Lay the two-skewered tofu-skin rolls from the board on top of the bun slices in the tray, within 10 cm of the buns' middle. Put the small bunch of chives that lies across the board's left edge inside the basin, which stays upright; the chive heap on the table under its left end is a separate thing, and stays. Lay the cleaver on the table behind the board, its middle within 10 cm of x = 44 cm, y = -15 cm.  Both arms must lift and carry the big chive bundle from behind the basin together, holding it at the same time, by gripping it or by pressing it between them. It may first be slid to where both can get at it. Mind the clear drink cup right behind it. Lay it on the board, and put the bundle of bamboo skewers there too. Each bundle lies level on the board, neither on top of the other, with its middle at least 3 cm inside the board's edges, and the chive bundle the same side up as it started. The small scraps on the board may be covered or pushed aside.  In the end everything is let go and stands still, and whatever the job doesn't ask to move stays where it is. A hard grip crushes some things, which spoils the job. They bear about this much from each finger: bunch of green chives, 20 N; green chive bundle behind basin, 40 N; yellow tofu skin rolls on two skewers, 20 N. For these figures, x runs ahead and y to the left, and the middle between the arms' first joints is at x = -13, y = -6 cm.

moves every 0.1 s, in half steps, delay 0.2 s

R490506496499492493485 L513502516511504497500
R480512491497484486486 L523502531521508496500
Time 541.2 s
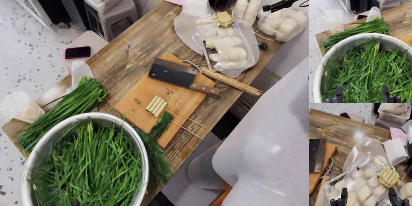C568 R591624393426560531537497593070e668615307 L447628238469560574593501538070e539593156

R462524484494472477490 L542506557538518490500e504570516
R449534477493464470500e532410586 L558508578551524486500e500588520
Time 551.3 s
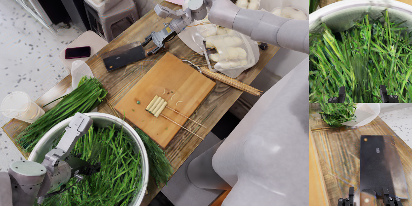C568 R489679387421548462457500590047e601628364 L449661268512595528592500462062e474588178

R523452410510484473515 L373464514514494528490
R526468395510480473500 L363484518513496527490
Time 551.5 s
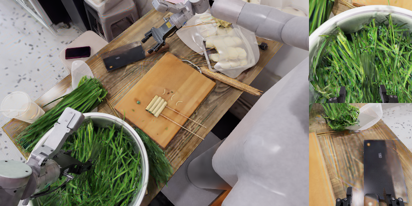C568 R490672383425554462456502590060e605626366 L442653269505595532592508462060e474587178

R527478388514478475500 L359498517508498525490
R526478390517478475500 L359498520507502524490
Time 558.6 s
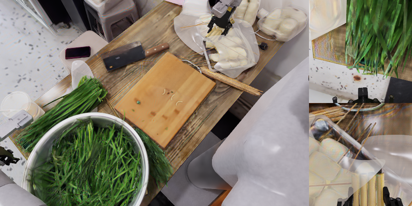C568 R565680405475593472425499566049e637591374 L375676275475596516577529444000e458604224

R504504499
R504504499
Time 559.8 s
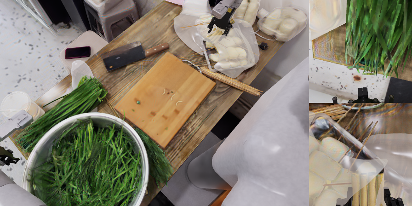C568 R566681405475593472425500566057e637591374 L375676275475596516577529444000e458604224

R500476500
R500458500
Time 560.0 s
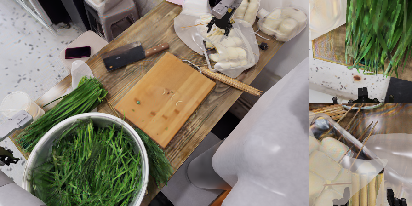C568 R566681405475593472425500566063e637591374 L375676275475596516577529444000e458604224

R497426494503510520494
R497406486504522538494
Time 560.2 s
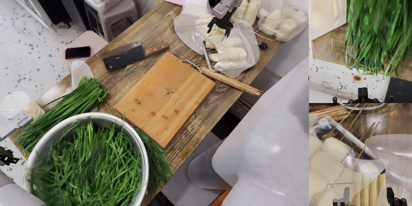C568 R566679404476593472424501565063e638590374 L375676275475596516577529444000e458604224

R524432456501530544488
R534466424499532544491
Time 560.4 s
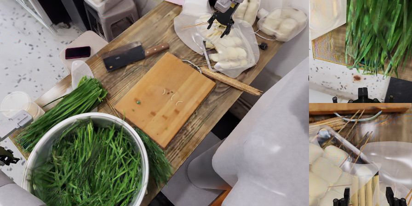C568 R564670403465590474428492569060e644586371 L375676275475596516577529444000e458604224

R547494402493536535494
R544500402490538533500
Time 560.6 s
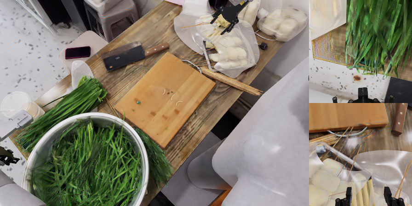C568 R564663398446581480439478576053e653578364 L375676275475596516577529444000e458604224

R540506404489542531500
R536510408487546530500
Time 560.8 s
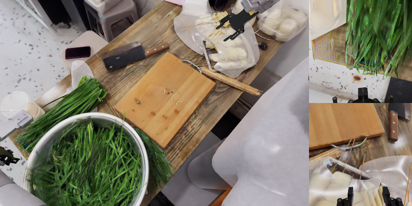C568 R567662389432572486453472584050e660569357 L375676275475596516577529444000e458604224

R531516412484546527500
R530520414482546524500
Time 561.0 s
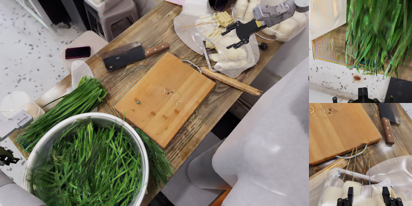C568 R570663379420560499476470592050e663562350 L375676275475596516577529444000e458604224

R526526418480546520500e486504523
R521532419477546517500e479526541
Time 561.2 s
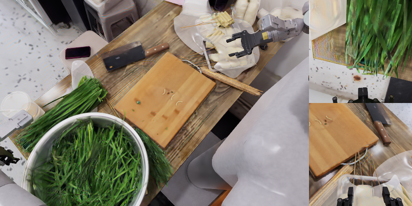C568 R572664373416554507490472596050e663561349 L375676275475596516577529444000e458604224

R521542417469548514500
R520544418465550513500
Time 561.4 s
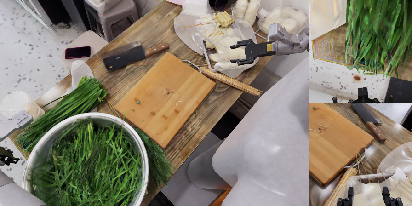C568 R574665367414548520510477597050e662562352 L375676275475596516577529444000e458604224

R511538432473534510500
R504534445480520506500
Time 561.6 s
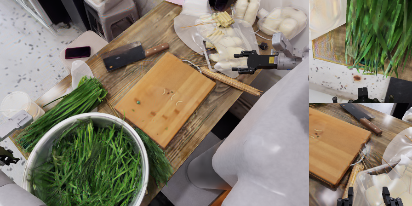C568 R577669360417546532529488595050e660567356 L375676275475596516577529444000e458604224

R501520470490508501500
R499508484
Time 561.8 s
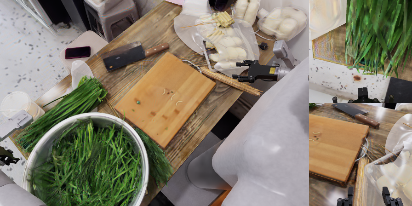C568 R578673354419546537540497592050e657574360 L375676275475596516577529444000e458604224

hold
hold
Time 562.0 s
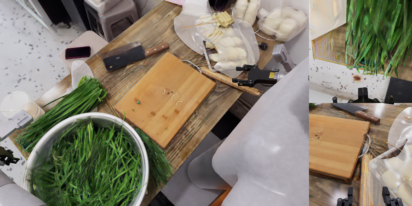C568 R578674352420547537542500591050e656577362 L375676275475596516577529444000e458604224

hold
R494516503497502497500
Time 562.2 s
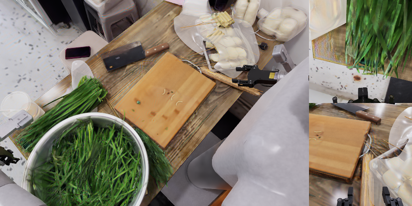C568 R578674351420547537542500591050e656577362 L375676275475596516577529444000e458604224

R490534504497504494500
R486544503
R486552503499500499500
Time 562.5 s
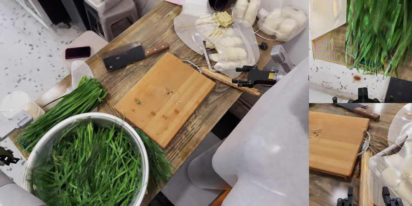C568 R578677352421549538543500590050e655579363 L375676275475596516577529444000e458604224

R489542500
R492528497
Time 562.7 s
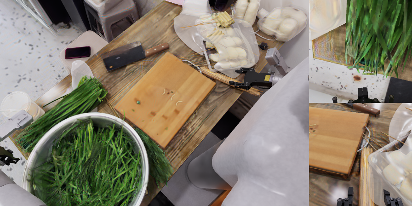C568 R577682352422550538544500590050e653583364 L375676275475596516577529444000e458604224

R496514499501500501460
R499506499500500500460
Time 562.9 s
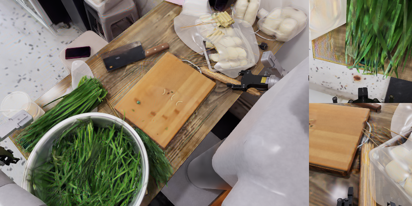C568 R576686352422550538543500590050e651587366 L375676275475596516577529444000e458604224

R499500499499498501462
R497500500500498500475
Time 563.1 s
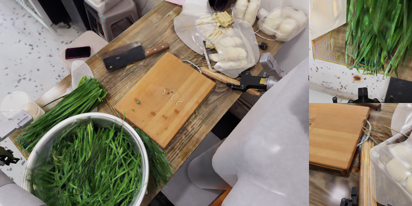C568 R576687352422550538544500590025e650589366 L375676275475596516577529444000e458604224

R497500500500500500475
R497500500500500500475
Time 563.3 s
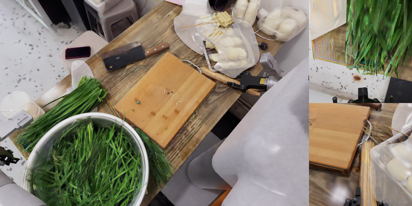C568 R576687352422550537543500590025e651589366 L375676275475596516577529444000e458604224

R507496490
R518492482
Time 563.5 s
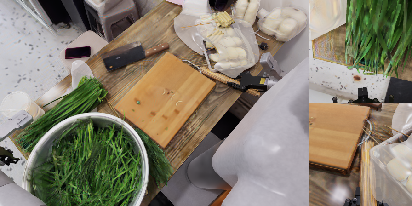C568 R576687352422550537543500590025e651589366 L375676275475596516577529444000e458604224

R531492466
R540494460
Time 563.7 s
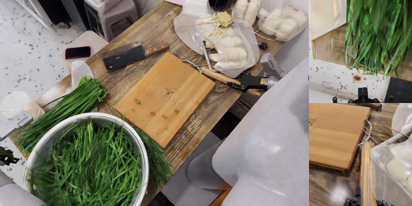C568 R577686351422550537543500590025e651589366 L375676275475596516577529444000e458604224

R526474460499496499490
R510454467499492499490
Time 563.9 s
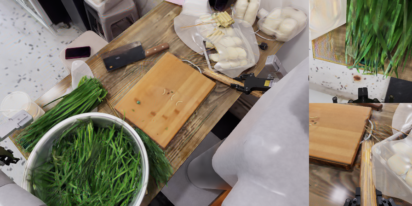C568 R580685348422549538543499590025e651588366 L375676275475596516577529444000e458604224

R501448484
R497454494500496500490
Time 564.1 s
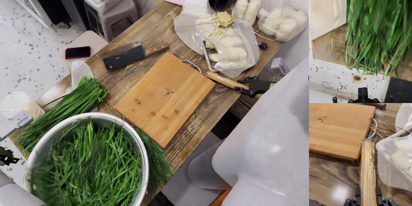C568 R582681343420550535540500592025e653585365 L375676275475596516577529444000e458604224

R496474499
R499490504
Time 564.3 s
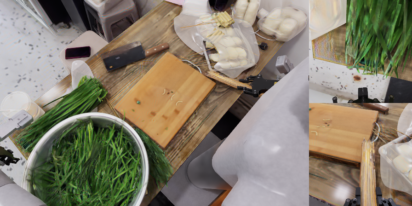C568 R582676342420550533538501592025e655580363 L375676275475596516577529444000e458604224

R497496503
R497498503
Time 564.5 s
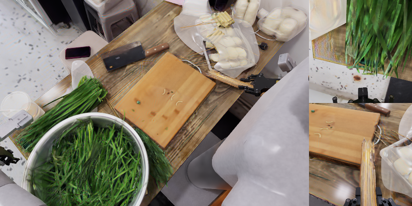C568 R582675342420550533538500592025e656578362 L375676275475596516577529444000e458604224

R499498501
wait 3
R480494494500490500490
R463488489500478500490
R442482484501464501490
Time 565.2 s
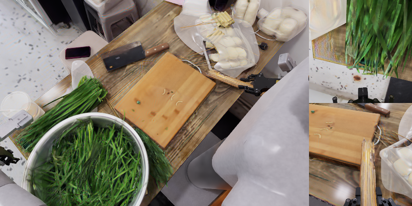C568 R581675342420550531537500593025e656578362 L375676275475596516577529444000e458604224

R428480481503452500490
R412480480504446501490
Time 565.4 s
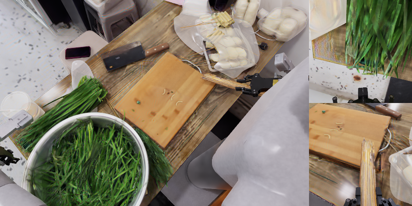C568 R576674339417551522526501597025e657575361 L375676275475596516577529444000e458604224

R404482480503442503490
R390486474501436504490
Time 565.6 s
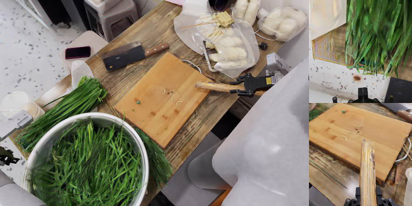C568 R569673336414551506507501600025e658572360 L375676275475596516577529444000e458604224

R381492472501432504490
R377492470503430506490
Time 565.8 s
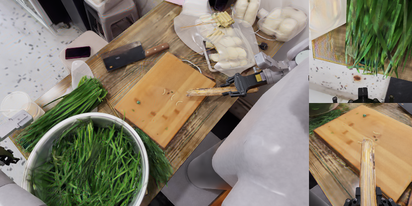C568 R560672332415551486485502599025e657574360 L375676275475596516577529444000e458604224

R378494469503430506490
R398510474501438504490
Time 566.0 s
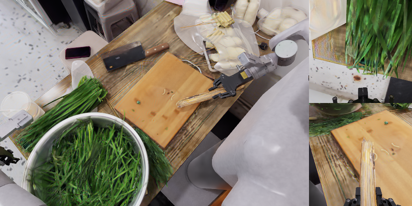C568 R549672328422551465460502592025e653580365 L375676275475596516577529444000e458604224

R418526480501446504490e407596534
R448536487500460503490e426580517
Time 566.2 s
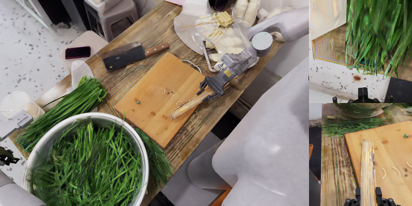C568 R539673325432551447439501579025e645589370 L375676275475596516577529444000e458604224

R467538484496474501490
R486536489499486499490
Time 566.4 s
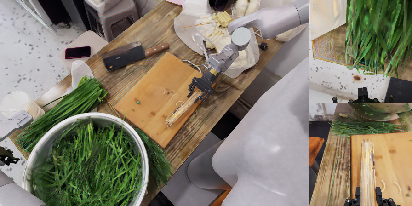C568 R532675324442551436426499567025e636597374 L375676275475596516577529444000e458604224

R490528496
R499516496
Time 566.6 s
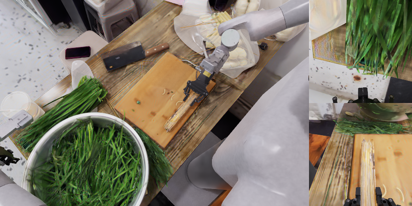C568 R530679323447550431421500561025e630602374 L375676275475596516577529444000e458604224

R501508496
R501504496
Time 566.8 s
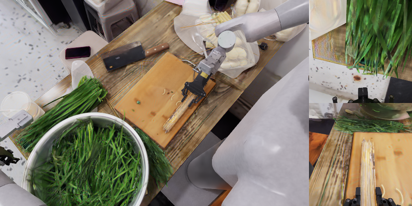C568 R529681323448550431420500560025e629604375 L375676275475596516577529444000e458604224

R501504496
R501502496
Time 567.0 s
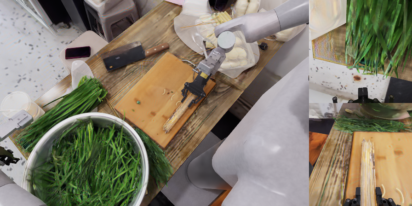C568 R529681323448550431420500560025e628604375 L375676275475596516577529444000e458604224

R503502497
R503502497
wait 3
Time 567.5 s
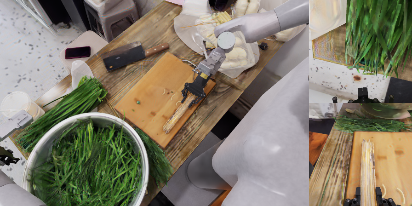C568 R529682323448550431420500560025e628604374 L375676275475596516577529444000e458604224

hold
R500500500500500500519
R500500500500500500519
R500498500500500500516
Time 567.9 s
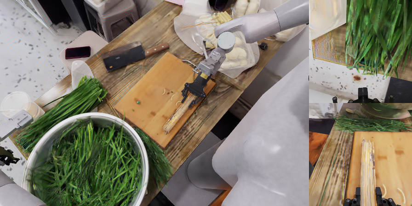C568 R529682323448550431420500560026e628604374 L375676275475596516577529444000e458604224

R500496500500500500505
R500478500
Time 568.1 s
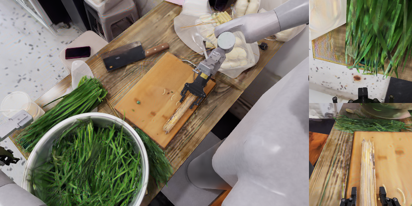C568 R529682323448550431420500560042e628604374 L375676275475596516577529444000e458604224

R500462503
R486430508504498504482
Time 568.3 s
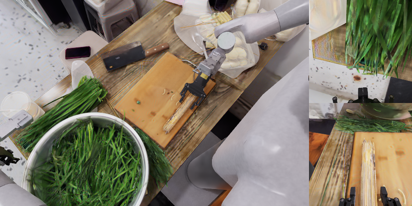C568 R529681322449550430420501560043e629604375 L375676275475596516577529444000e458604224

R475410511508496506482
R425428527517496509488
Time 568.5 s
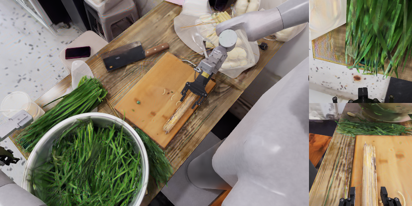C568 R529677322449550430420501560041e630602375 L375676275475596516577529444000e458604224

R385458538524498510500
R363478541525498511500e408544510
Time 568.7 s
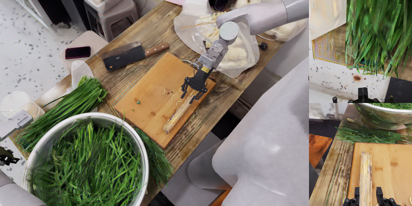C568 R526669323449552432419498559028e629600376 L375676275475596516577529444000e458604224

R359488539525500509500e397548501
R359498534524502507500
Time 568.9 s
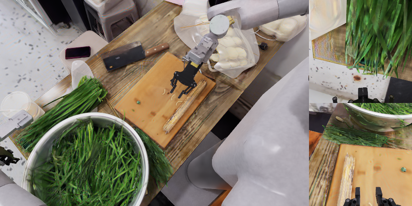C568 R514667328448557436419490557027e622602377 L375676275475596516577529444000e458604224

R360500532525500506500
R359498537528502503500
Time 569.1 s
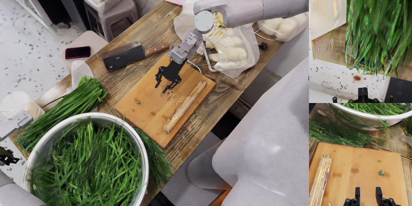C568 R500667332447562442419483557027e612606377 L375676275475596516577529444000e458604224

R359500537531502503500
R359504534531504503500e374508464
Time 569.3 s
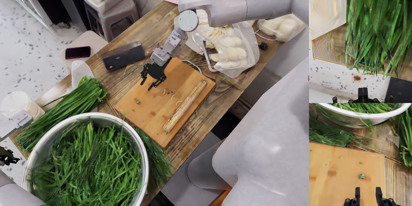C568 R487668336445566449420477555027e600608377 L375676275475596516577529444000e458604224

R360508535533506501500e374506450
R374508527528508503500
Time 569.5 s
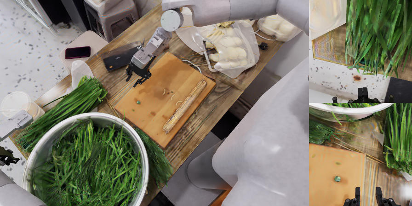C568 R473669341445572458421470553027e587608374 L375676275475596516577529444000e458604224

R388506524530508504500
R421506517521506501500
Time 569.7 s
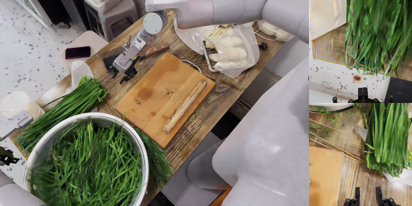C568 R460671345443576467422464551027e575609370 L375676275475596516577529444000e458604224

R443502508513504501500
R470500507507502501500
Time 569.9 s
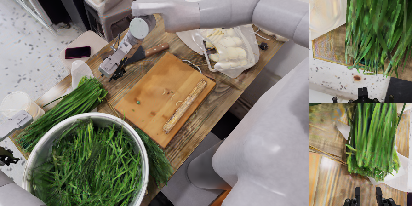C568 R448673347442578478424458550027e565607364 L375676275475596516577529444000e458604224

R490498501
R497496503
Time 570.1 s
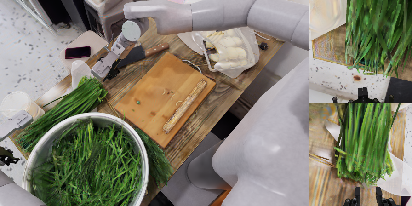C568 R445673348441578480425456549027e562607362 L375676275475596516577529444000e458604224

R499496504
R499496504
